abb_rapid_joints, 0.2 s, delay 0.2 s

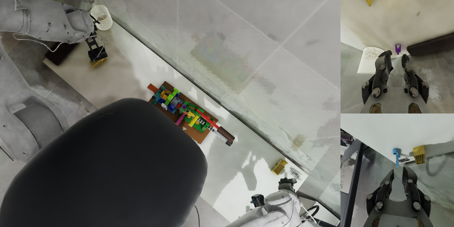R joints -90 -75 112 -125 99 -18 -87, 363 -437 71, 47 -25 -85, 49 87 1, 22. L joints -58 -26 98 -105 89 -36 -16, 320 563 48, 16 37 -91, -90 43 1, 24. Camera 156 -38 994, 14 12 -98, 65 -76 0
T_ROB_R: MoveAbsJ [-90.5,-74.9,111.9,-125.0,99.2,-17.6,-87.5], vmax, fine, tool0;
T_ROB_R: g_MoveTo 22.3;
T_ROB_L: MoveAbsJ [-58.1,-26.2,98.2,-105.0,89.4,-35.7,-15.6], vmax, fine, tool0;
T_ROB_L: g_MoveTo 24.1;

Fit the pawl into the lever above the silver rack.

T_ROB_R: MoveAbsJ [-91.0,-73.1,111.3,-124.8,99.8,-18.6,-87.6], vmax, fine, tool0;
T_ROB_R: g_MoveTo 21.7;
T_ROB_L: MoveAbsJ [-56.9,-26.7,98.2,-104.1,89.4,-35.0,-15.2], vmax, fine, tool0;
T_ROB_L: g_MoveTo 25.3;
